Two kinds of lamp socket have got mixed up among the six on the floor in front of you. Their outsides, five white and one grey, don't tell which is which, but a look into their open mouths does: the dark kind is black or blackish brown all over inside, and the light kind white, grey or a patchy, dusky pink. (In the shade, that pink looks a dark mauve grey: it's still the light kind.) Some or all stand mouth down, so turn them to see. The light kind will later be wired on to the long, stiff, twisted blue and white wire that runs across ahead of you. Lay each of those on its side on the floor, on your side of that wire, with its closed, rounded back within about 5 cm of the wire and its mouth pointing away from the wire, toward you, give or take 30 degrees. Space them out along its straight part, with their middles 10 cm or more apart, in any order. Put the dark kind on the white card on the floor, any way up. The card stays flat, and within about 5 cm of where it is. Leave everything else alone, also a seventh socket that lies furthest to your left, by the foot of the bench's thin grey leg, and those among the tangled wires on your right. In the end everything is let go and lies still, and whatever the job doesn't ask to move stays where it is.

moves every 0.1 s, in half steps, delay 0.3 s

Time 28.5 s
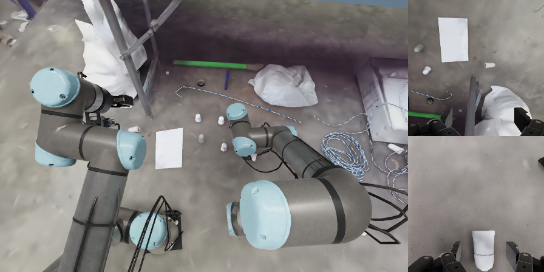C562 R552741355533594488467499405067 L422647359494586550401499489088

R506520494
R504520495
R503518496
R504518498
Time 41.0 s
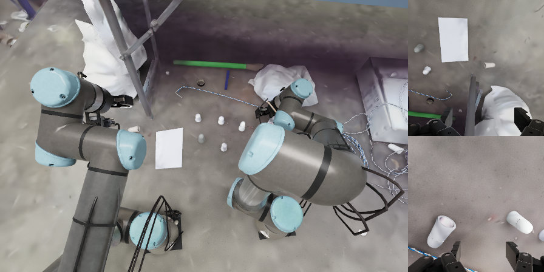C562 R566728400477594527404482480066 L422647359494586550401499489088

R497498499504496500500
hold
R497502499503496501500
R488508499506490503500
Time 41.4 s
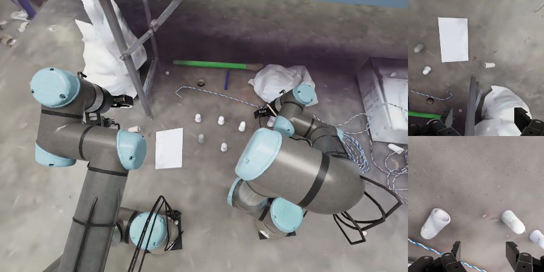C562 R565727399474591531405482473066 L422647359494586550401499489088

R476516497515480508500
R460526494524468510500
R445532491534458514500
R434534487542450516500
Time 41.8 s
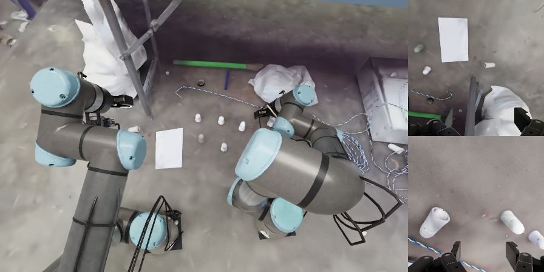C562 R564727399473591532406482470066 L422647359494586550401499489088

R426528485551446516500
R423520482558446515500
R423512479558450512500
R431502480558456510500
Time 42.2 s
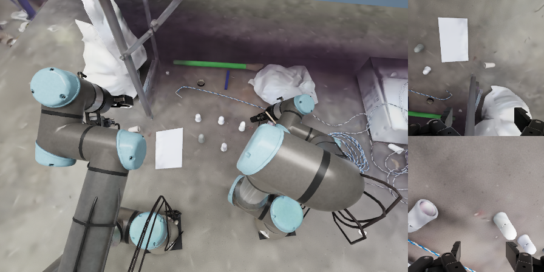C562 R557731398461584539414483451066 L422647359494586550401499489088

R441496482551464507500
R456494485539474504500
R472496490526482502500
R483498493514490501500
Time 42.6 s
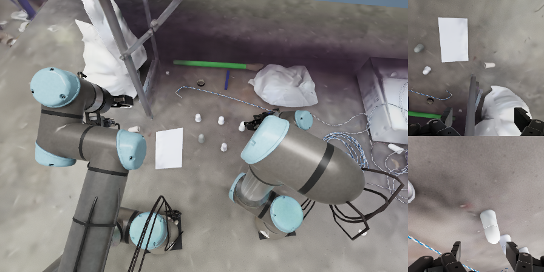C562 R548732396448571548427493432066 L422647359494586550401499489088

R492500498507494501500
hold
hold
hold
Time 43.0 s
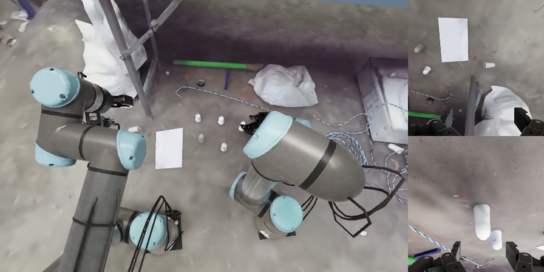C562 R545732395444565551432500426066 L422647359494586550401499489088

hold
hold
hold
R498512501
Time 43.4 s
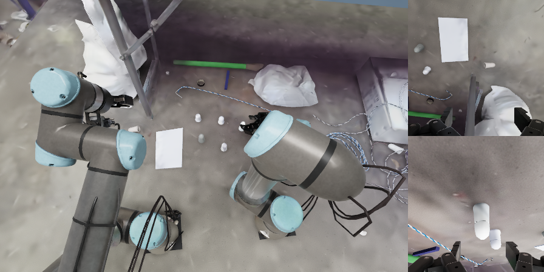C562 R545732395443564551433500426066 L422647359494586550401499489088

R495520503
R494528506
R491534505
R491534505
R491534505
R493528504
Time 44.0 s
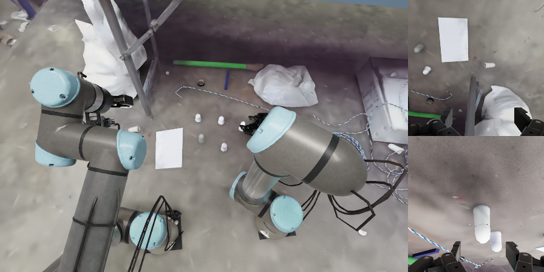C562 R544734395443564551433500426066 L422647359494586550401499489088

R493526504
R493522504
R493522504
R493520504
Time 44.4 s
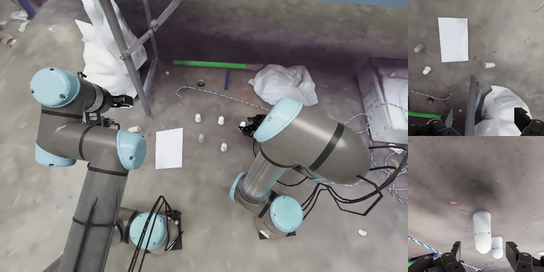C562 R544738396443564551433500426066 L422647359494586550401499489088

R495518503
R495516503
R495516503
R496514502
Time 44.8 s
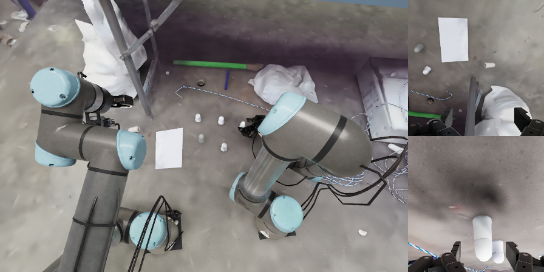C562 R543741396443564551433500426066 L422647359494586550401499489088

R496512502
R496512502
R496510502
R496510502
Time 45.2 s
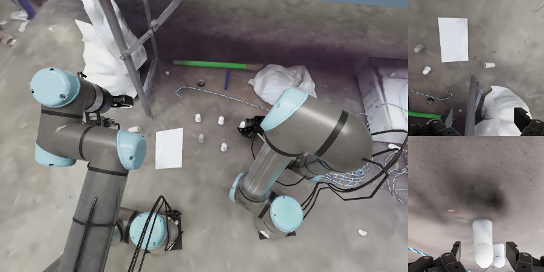C562 R543742397443564551433500426066 L422647359494586550401499489088

R496508502
R496508502
R496508502
R496508502
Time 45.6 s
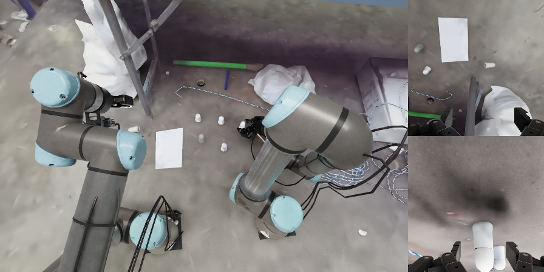C562 R542744397443564551433500426066 L422647359494586550401499489088

R498508501
R498508501
R498508501
R496508502
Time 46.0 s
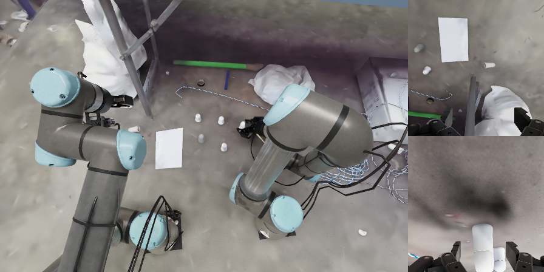C562 R542745397443564551433500426066 L422647359494586550401499489088

R496506502
R498504501
hold
hold
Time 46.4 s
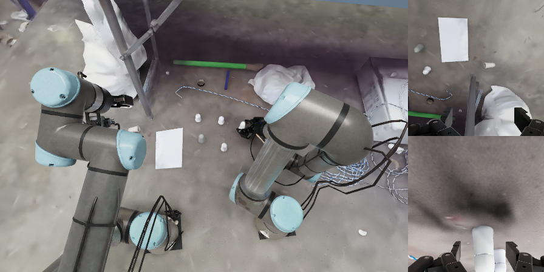C562 R542746397443564551433500426066 L422647359494586550401499489088

hold
hold
R500500500500500500460
R500498500500500500460
R500498500500500500460
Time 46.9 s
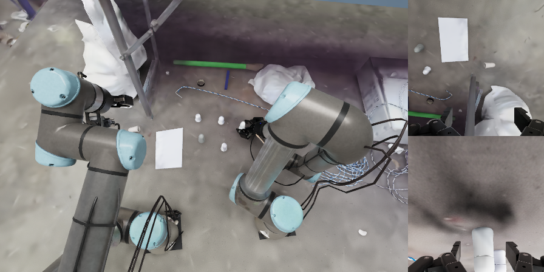C562 R542746397443564551433500426066 L422647359494586550401499489088

hold
R500498500500500500460
R500498500500500500462
R500498500500500500471
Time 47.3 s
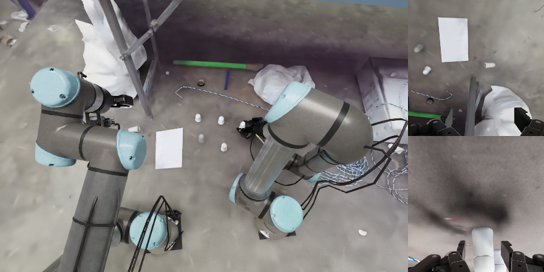C562 R542746397443565551433500426038 L422647359494586550401499489088

R500498500500500500471
R500490500500500500471
R500480500
R500480500
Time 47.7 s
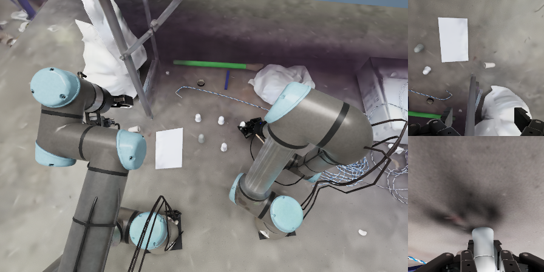C562 R542746397443565551433500426029 L422647359494586550401499489088

R500484500
R500490500
R500496500
hold
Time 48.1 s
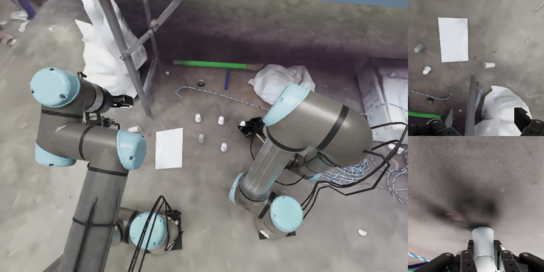C562 R542744397443565551433500426029 L422647359494586550401499489088

hold
hold
hold
R500498500498502496490
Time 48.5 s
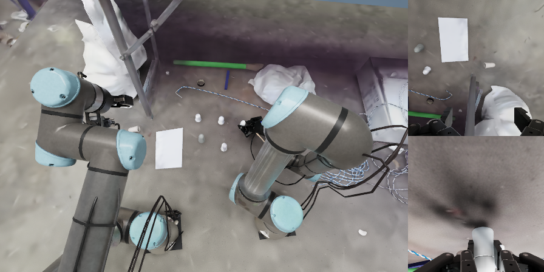C562 R542743397443565551433500426029 L422647359494586550401499489088

R500496500494502494490
R500490500484502483490
R502484499474502473490
R501478497462502463490
R501474497457502457490
R501470497454502452490
R500466496453504450490
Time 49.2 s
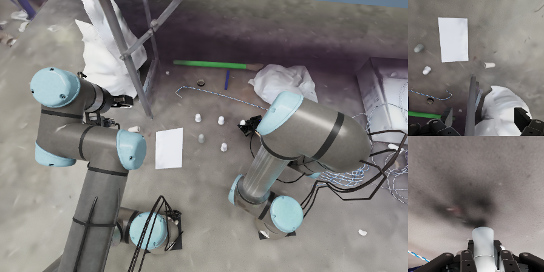C562 R542742397449572546432500426029 L422647359494586550401499489088

R500464496453504450490
R497464495451504451490
R495464496451504451490
R494466497451502451490
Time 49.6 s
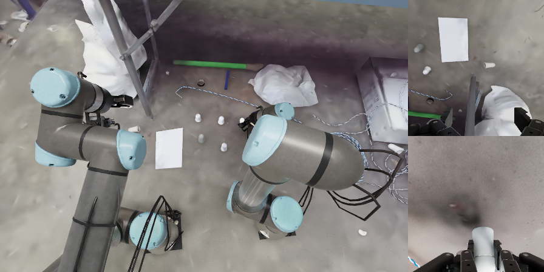C562 R542739397465589531431498427029 L422647359494586550401499489088

R491466496450502449490
R489468497450502449490
R488470495450502449490
R486470496450502449490
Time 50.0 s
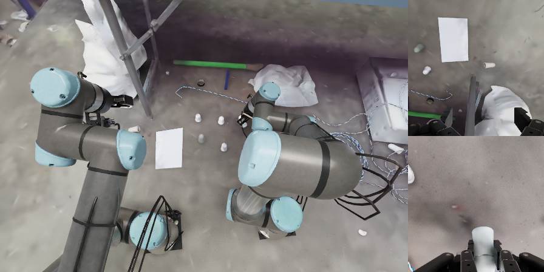C562 R541735397484598512430498429029 L422647359494586550401499489088

R486470496450502449490
R485470497450502449490
R485470497450502449490
R483470498450502449490
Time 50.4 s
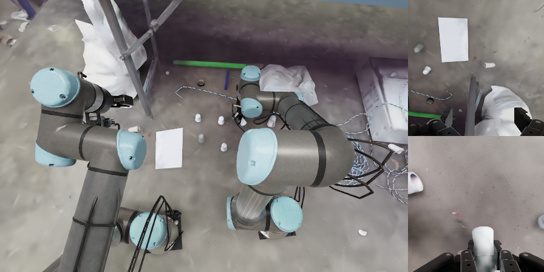C562 R540731396505599491429498430029 L422647359494586550401499489088

R486472499450502449490
R486474499450502449490
R488480499458502454490
R490484498463502461490
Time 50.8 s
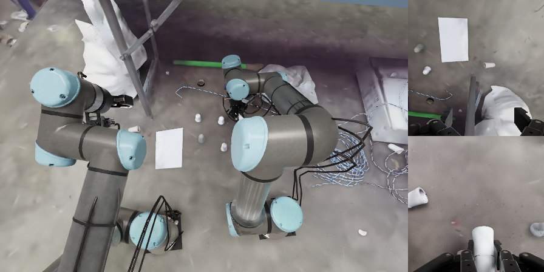C562 R538728396525592471427498431029 L422647359494586550401499489088

R493490499474500473490
R497494499484500483490
R497498499491500491490
R500500500495500496490
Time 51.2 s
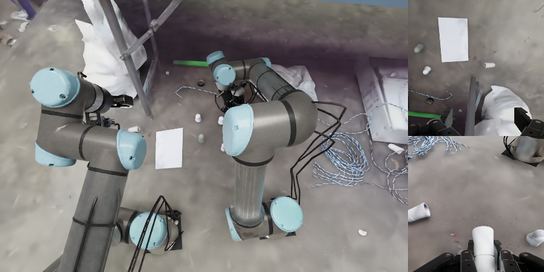C562 R537725396541580456427500432029 L422647359494586550401499489088

hold
hold
hold
hold
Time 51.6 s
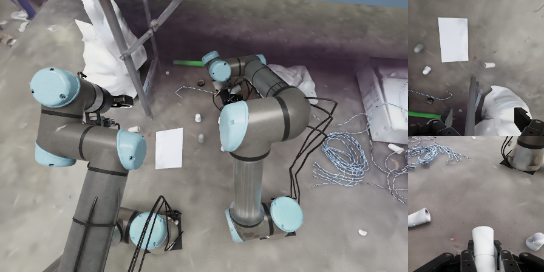C562 R536725396543577453427500432029 L422647359494586550401499489088

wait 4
R502506504501508502490
R511522517504532503490
R525544534506566503490
R543568559506602503490
R557584583505632504490
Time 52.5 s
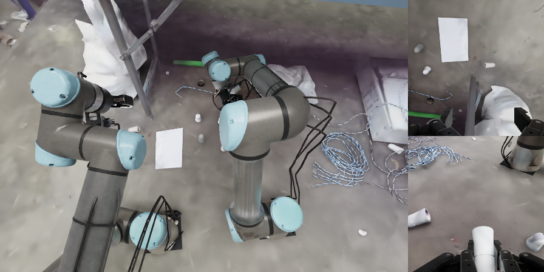C562 R536726396543576452425500433029 L422647359494586550401499489088

R571592600501652502490
R579590610496656502490
R581578606494644501490
R569560588491614500490
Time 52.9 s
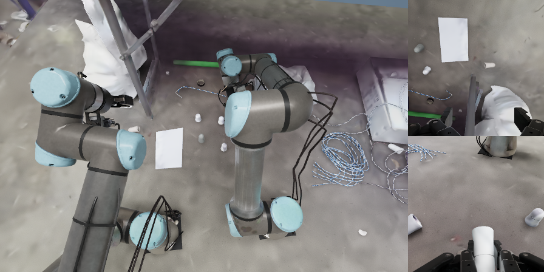C562 R541734403518579441404500471029 L422647359494586550401499489088

R550538560493578499490
R530522536496546500490
R517510518497524499490
R509506509498512501490
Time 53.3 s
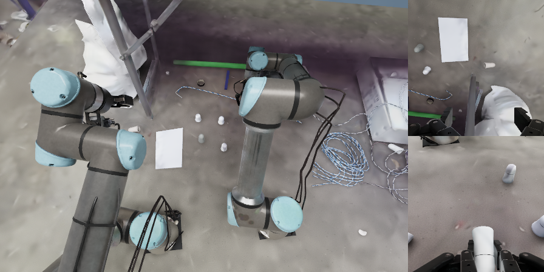C562 R550743415483577439403499526029 L422647359494586550401499489088

R505502504
R504502503
hold
hold
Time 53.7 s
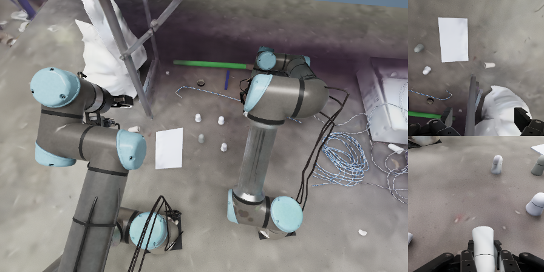C562 R552744417477577440407500536029 L422647359494586550401499489088

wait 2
R498502501
R498504501
R498508501
R500510500
R500510500
R499510498
R499510498
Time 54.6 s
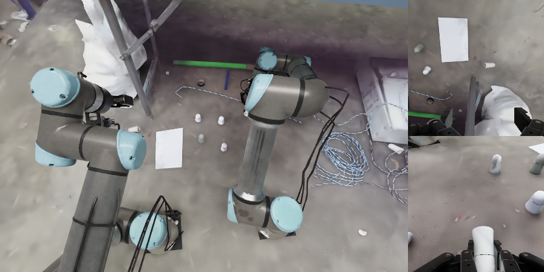C562 R553745417476576440407500537029 L422647359494586550401499489088

R498510496
R499510498
R499510498
R499510498
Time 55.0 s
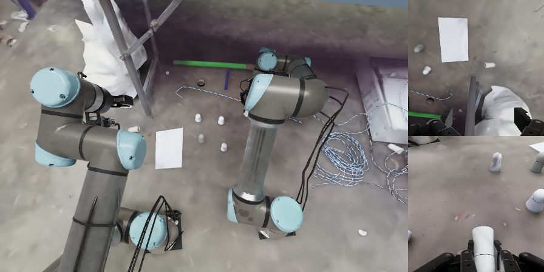C562 R553746417476576440407499537029 L422647359494586550401499489088

R499510498
R499510498
R499510498
R499510498
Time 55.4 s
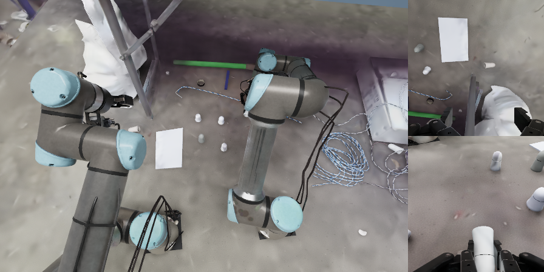C562 R553747417476576440407499537029 L422647359494586550401499489088

R499508498
R499506498
R499504498
hold
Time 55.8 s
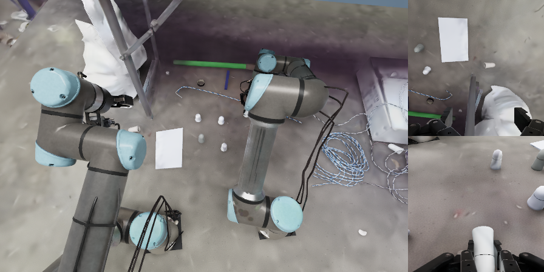C562 R553748417476576440407499537029 L422647359494586550401499489088

hold
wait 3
R498498501500500500537
R498498501500500500537
R500498500500500500537
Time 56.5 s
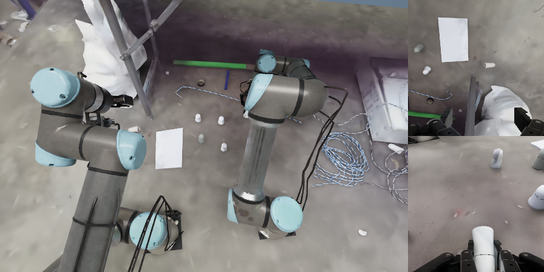C562 R553748417476576440407500536029 L422647359494586550401499489088

R500498500500500500537
R500496500503498501533
R500494500505496502515
R501488502516486509500
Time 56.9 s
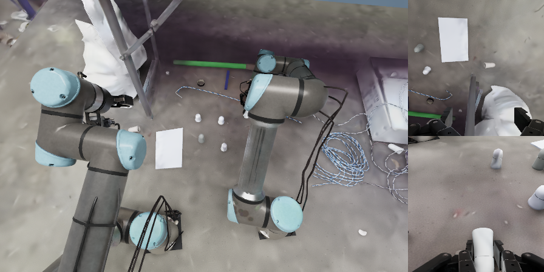C562 R552748417476576440407500536051 L422647359494586550401499489088

R501480502524478515500
R501474502534470521500
R498472501537464523500
R499470498541462526500
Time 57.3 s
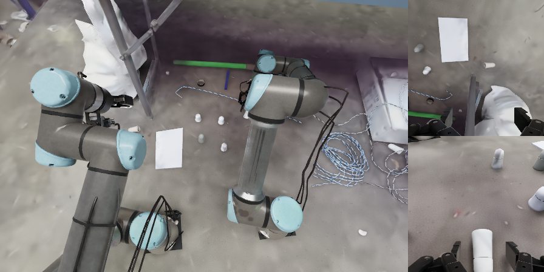C562 R552748417477578442406496533066 L422647359494586550401499489088

R498468496542460528500
R497470495542460528500
R496470493544458527500
R493472490544458527500
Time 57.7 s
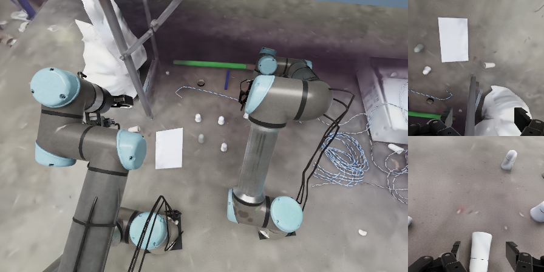C562 R552744417476584451403483517066 L422647359494586550401499489088

R492472489544458527500
R491474487544458527500
R490474485544460527500
R489476483542460528500
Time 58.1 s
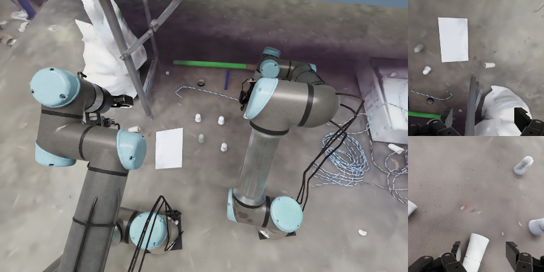C562 R551741416474589462405470496066 L422647359494586550401499489088

R489476483542460528500
R488476481542460528500
R488476481545458528500
R488478481545458528500
